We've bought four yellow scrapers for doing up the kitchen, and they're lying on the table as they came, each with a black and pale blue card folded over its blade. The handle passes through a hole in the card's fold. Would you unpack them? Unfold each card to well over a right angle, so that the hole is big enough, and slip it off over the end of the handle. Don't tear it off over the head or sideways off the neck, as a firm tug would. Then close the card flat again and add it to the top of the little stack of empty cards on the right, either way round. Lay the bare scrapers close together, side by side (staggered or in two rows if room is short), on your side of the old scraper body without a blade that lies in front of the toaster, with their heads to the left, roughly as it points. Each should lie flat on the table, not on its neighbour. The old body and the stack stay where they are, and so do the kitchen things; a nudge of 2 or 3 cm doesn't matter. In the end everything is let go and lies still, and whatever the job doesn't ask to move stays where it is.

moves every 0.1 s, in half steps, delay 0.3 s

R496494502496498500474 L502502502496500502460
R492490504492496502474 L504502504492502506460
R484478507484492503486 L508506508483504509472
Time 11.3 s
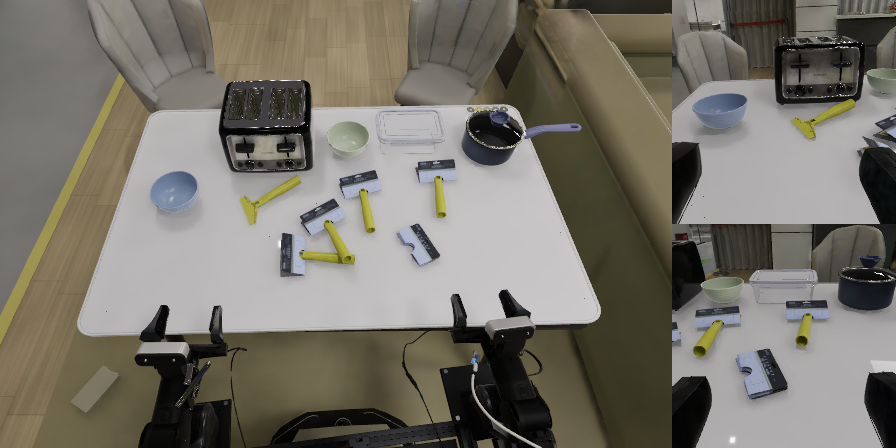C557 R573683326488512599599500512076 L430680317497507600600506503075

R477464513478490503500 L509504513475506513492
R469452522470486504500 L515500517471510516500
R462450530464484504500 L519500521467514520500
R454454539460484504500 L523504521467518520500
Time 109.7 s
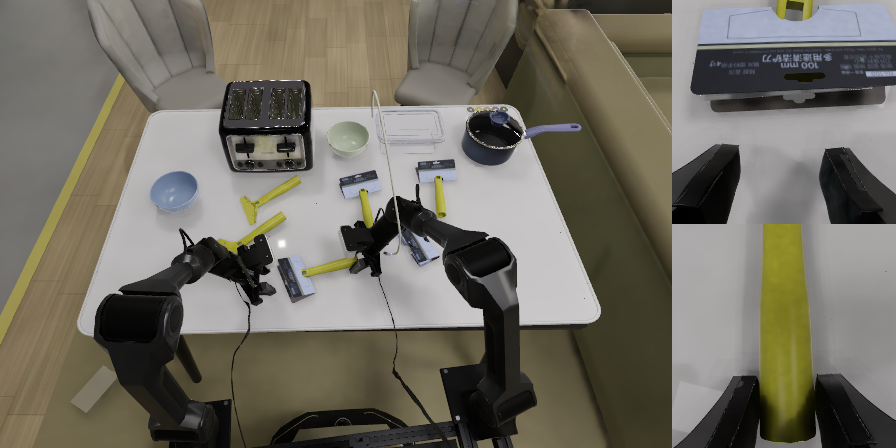C557 R510725363452587485474502597027 L462722350543589513534497406040

L556484509498504494500
L562478510499508490500
L568476506499512486500
L564482504499514486500
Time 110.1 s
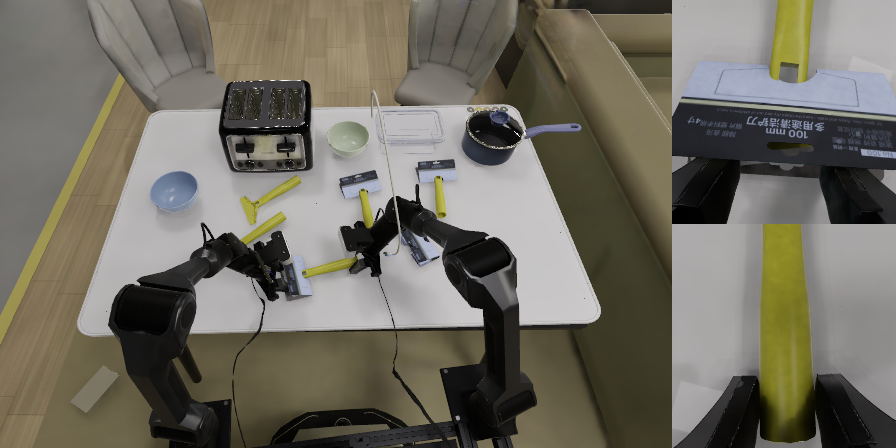C557 R510725363452587485474502596027 L472721353545588513533497405040

L556488501501514486500
L544492501501514488500
L534494498501512490500
R498478502 L524496495498508492500
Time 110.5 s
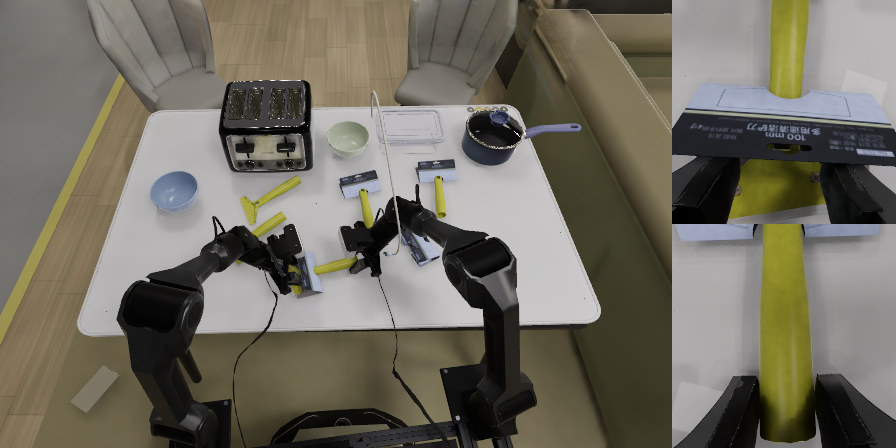C557 R510725363452587485474502596027 L479718355551586511528496404040

R496456502 L520498495498504492500
R496458504 L516498493498504494500
R496468508 L514498493498502494500
R496482508 L524496497
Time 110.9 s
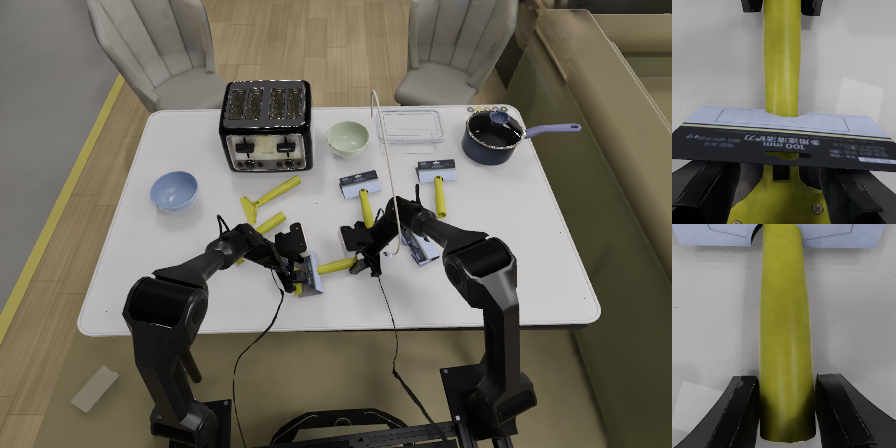C557 R510723362453587484474504597027 L483718356554583511524497403040

R496490508 L536496502498500494500
R498496508 L548494507
R498504508504498500490 L551490513500498494500
R497504510 L553488515500496494500
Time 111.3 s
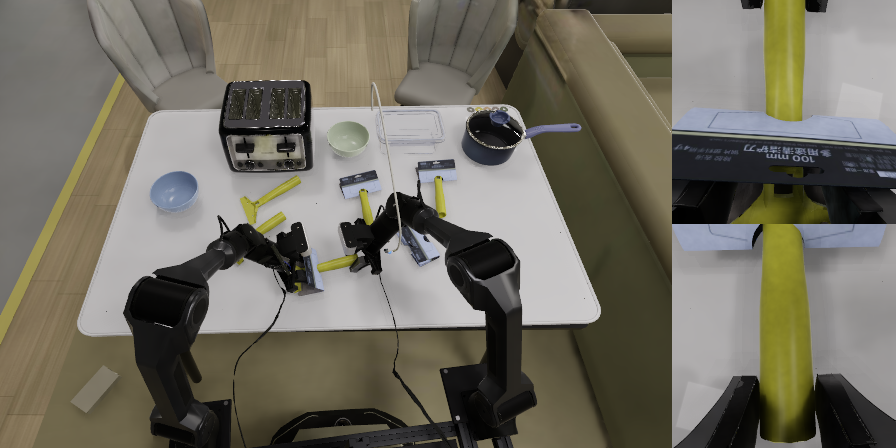C557 R510721362453587484475504597027 L485717356556582511523497403040

R497502510 L553488513500498494500
R497502510 L545488511
R497502510 L536490508
R497502510 L524490505
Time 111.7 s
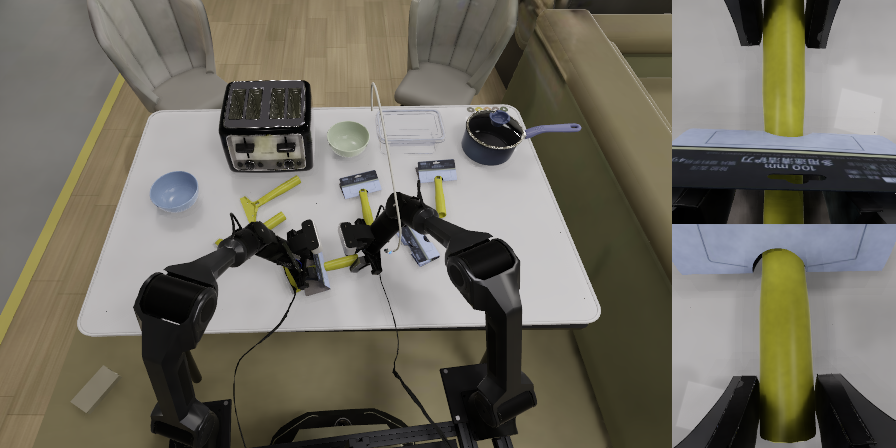C557 R510721362453587484475504597027 L492717358557581511524497403040

R497500510 L516492503
R496500508 L494496496
R498498508 L477500491502500502500
R498498508 L455508483500502506500
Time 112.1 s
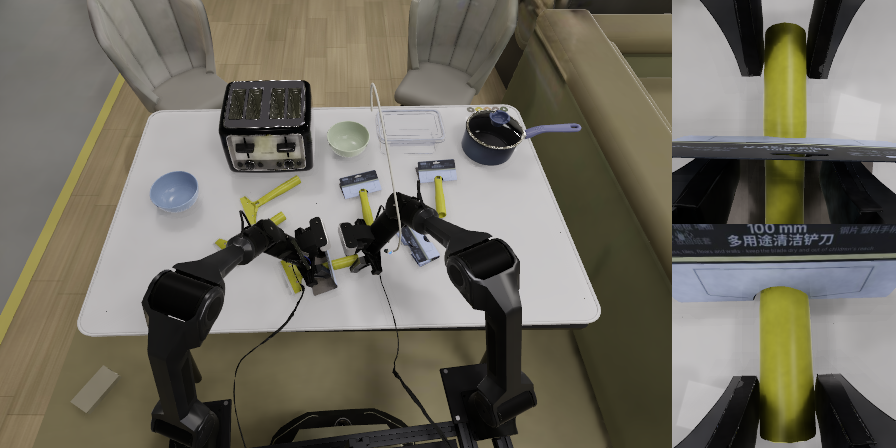C557 R510721362453587484474504597027 L495717359558581511524496403040

R498498506 L445508483500502508500
R498500506 L451506485502502506500
R498500506 L465512486500502506500
R498500506 L477518487
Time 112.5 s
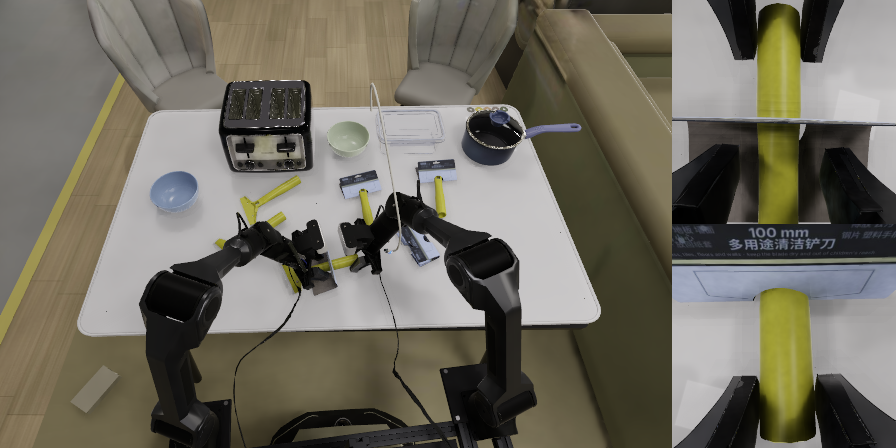C557 R510721362453587484474504596027 L490718358556582510524496403040

R498500506 L481520489
R498498506 L484518491498500504500
R498498506 L490518493
R498498504 L494520494
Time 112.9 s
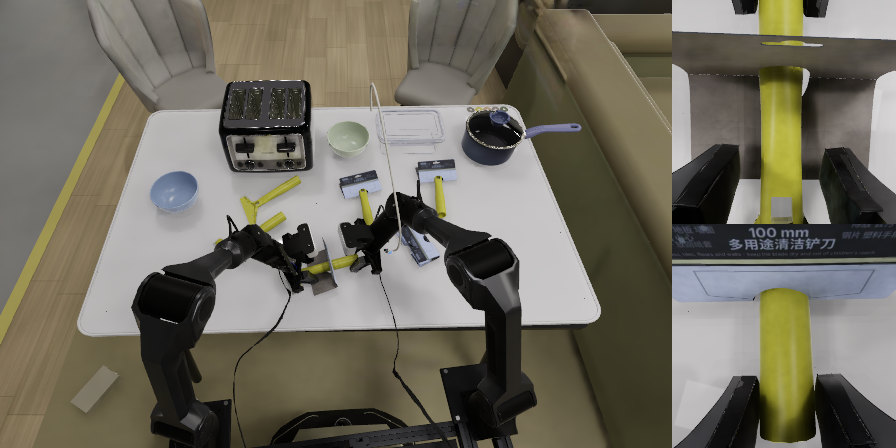C557 R510721362453587484474504596027 L486720356554584510523497403040

L494522492
L496518492
L498512492
L498504498
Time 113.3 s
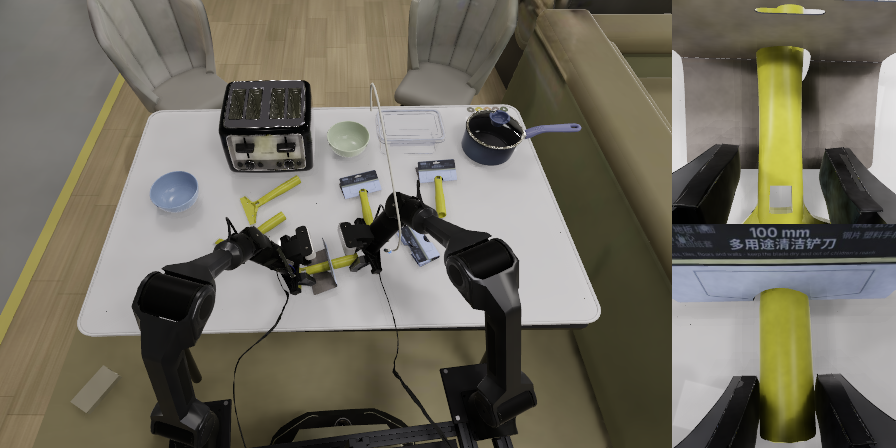C557 R510721363453587484474503596027 L485723356553584510524497403040

L498500502500498500500
L498500504
L498500504500498500460
L498500502500498500460
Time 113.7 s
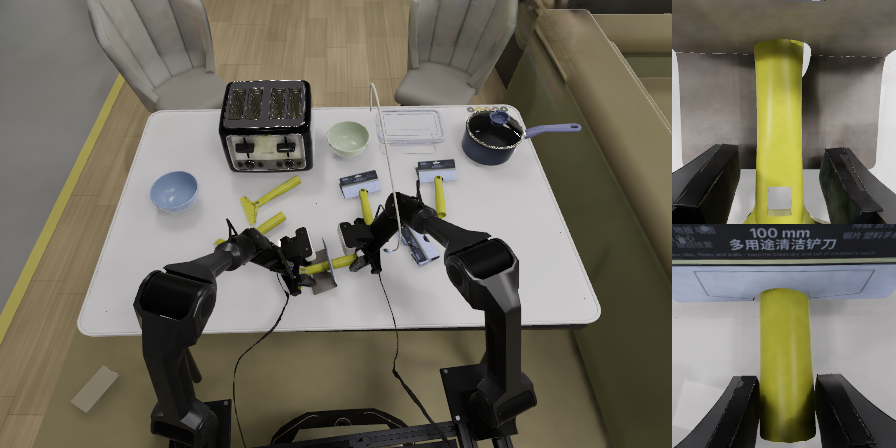C557 R510721363453587485474503596027 L485723356553584511524497403040

L498500502500498500475
L498500500500500500477
L498500500498500500477
L498500500498500500477
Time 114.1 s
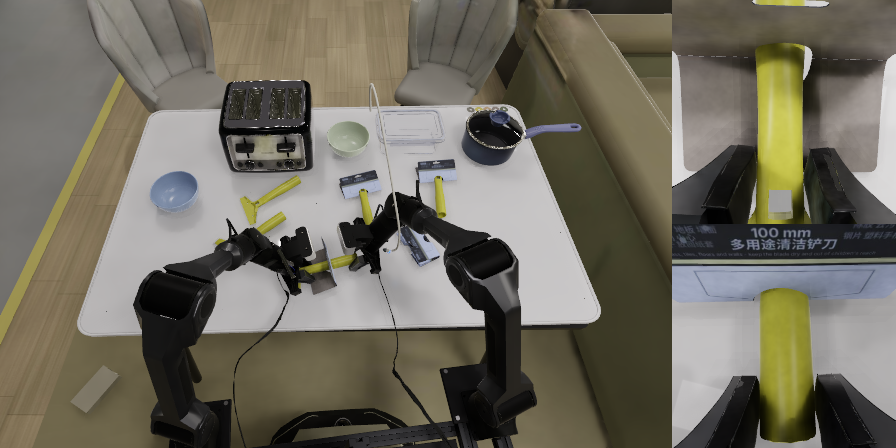C557 R509721363453587485474502596027 L485723357553584511524498403023

hold
hold
hold
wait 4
R502500500500500500518
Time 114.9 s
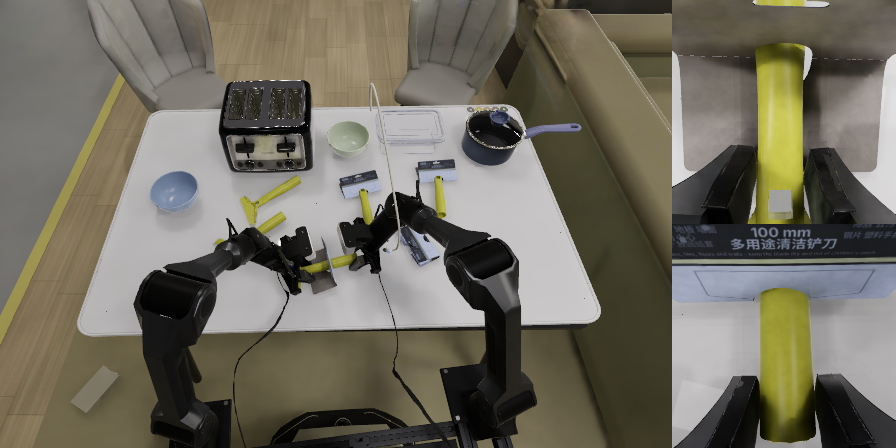C557 R509721363453587485474502597027 L485723357553584511524498403023

R502500500500500500518
R502500500500500500516
hold
L506500498
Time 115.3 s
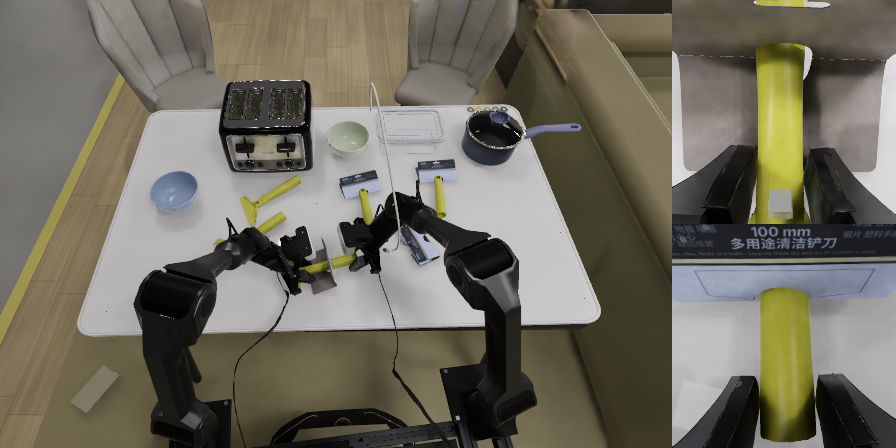C557 R510721363453587485474503597042 L484723357553584511525497403023

L504500498
L504500498
R498494498500506500500 L504500498
R500488498498510498500 L504500498
R500474498498522498500 L504498498
R500466498498530498500 L504498498
R500464492498538500500
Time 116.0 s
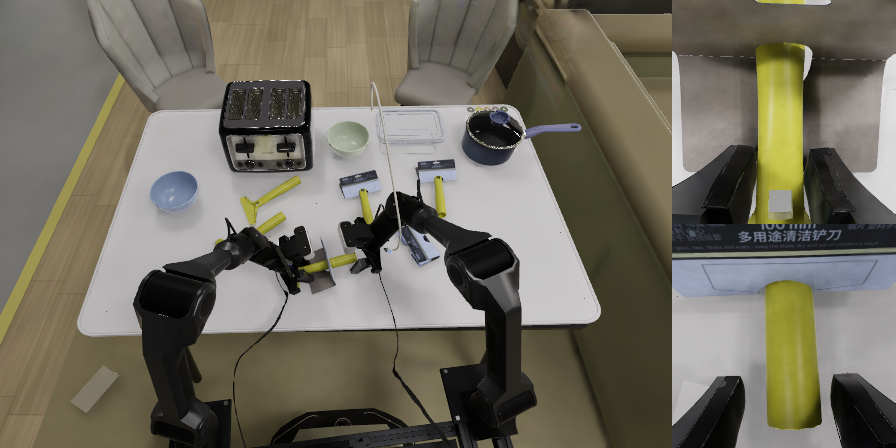C557 R510720363452587485475502597044 L484723357553584511525497403023

R501466490498544500500
R501474482500546500500
R499480480500550500500
R499484478500550500500
